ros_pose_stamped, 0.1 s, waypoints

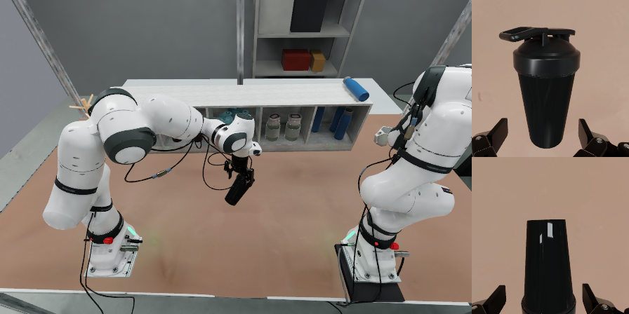R 362 -859 109, -10 -33 -94, 2 -94 33, 89. L 261 12 107, -13 7 -99, -49 -87 0, 85. Camera -441 -3 967, 71 2 -70, 2 -100 -1
right_pose: {position: {x: 0.3616, y: -0.8587, z: 0.1091}, orientation: {x: 0.984, y: -0.001, z: -0.050, w: 0.170}}
right_gripper: {position: 0.0886}
left_pose: {position: {x: 0.2607, y: 0.0120, z: 0.1070}, orientation: {x: -0.965, y: 0.251, z: 0.074, w: 0.018}}
left_gripper: {position: 0.0846}

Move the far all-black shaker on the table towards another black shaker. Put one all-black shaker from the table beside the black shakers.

right_pose: {position: {x: 0.3641, y: -0.8733, z: 0.0701}, orientation: {x: 0.983, y: 0.001, z: -0.054, w: 0.173}}
right_gripper: {position: 0.0884}
left_pose: {position: {x: 0.2614, y: 0.0108, z: 0.0724}, orientation: {x: -0.966, y: 0.250, z: 0.068, w: 0.021}}
left_gripper: {position: 0.0849}
